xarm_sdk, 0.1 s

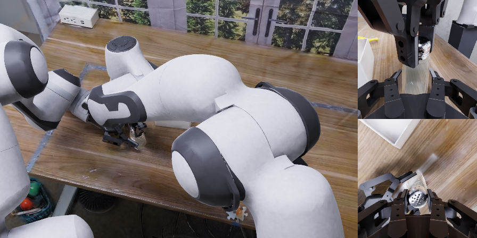R 474 214 97, -1 0 -100, -73 -68 1, 31. L 477 214 40, -21 -92 -32, -97 22 0, 41. Camera -115 -61 1003, 58 14 -80, 23 -97 0
right.set_servo_cartesian([473.5, 214.0, 97.0, 179.7, 0.2, -47.1])
right.set_gripper_position(312)
left.set_servo_cartesian([477.3, 213.9, 39.8, 179.1, -71.3, -102.0])
left.set_gripper_position(410)

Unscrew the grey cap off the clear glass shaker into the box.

right.set_servo_cartesian([474.8, 212.1, 97.0, 179.7, 0.2, -14.2])
right.set_gripper_position(159)
left.set_servo_cartesian([477.3, 211.8, 40.8, 179.7, -71.8, -102.8])
left.set_gripper_position(254)
